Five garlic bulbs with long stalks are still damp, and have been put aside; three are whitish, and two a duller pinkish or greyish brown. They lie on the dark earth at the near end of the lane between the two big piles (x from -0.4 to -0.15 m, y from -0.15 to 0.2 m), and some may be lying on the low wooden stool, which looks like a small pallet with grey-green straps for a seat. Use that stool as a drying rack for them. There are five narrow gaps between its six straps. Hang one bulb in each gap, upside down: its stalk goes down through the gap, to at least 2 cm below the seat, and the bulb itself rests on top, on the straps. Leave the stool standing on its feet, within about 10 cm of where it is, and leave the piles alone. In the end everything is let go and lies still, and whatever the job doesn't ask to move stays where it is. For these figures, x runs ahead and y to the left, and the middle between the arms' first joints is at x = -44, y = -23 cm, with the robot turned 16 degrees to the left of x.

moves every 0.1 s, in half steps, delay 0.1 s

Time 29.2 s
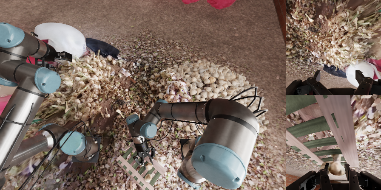C560 R504740265530564429587512548043 L390643388500587550400500501087

R498522499
R498516499
R500512500
R500506500
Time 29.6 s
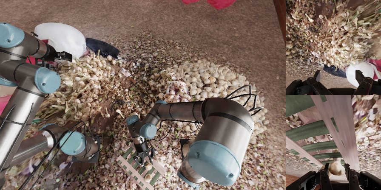C560 R503743265530564429587512548043 L390643388500587550400500501087

hold
hold
hold
hold
R500500500500498500515
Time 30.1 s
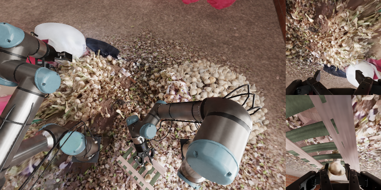C560 R503743265530564429587512548043 L390643388500587550400500501087

R500500500500498500515
R500500500500500500515
R500498500500500500515
R495478509500500500511
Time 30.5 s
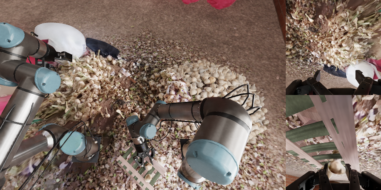C560 R504743265530564429587512548059 L390643388500587550400500501087

R492458518
R487434532
R483416539
R479418562499494518522
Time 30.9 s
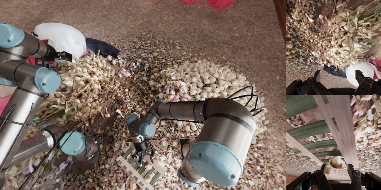C560 R503739267531564429587512548058 L390643388500587550400500501087

R476424580497488530522
R471446617495476559522
R466464646493466581521
R463484672494456600507
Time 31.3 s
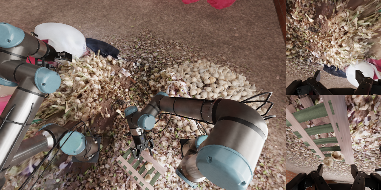C560 R499730278525567430580526553081 L390643388500587550400500501087

R462498687496450613500
R462510694501444620500
R463518697505442622500
R464530695511440623500
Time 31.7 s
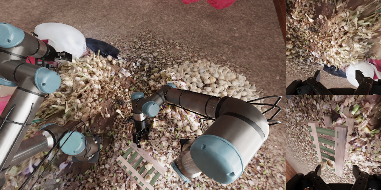C560 R495729297508572431552555565080 L390643388500587550400500501087

R464538695517440622500
R465546694523440623500
R465548694528440621500
R464556691534440620500
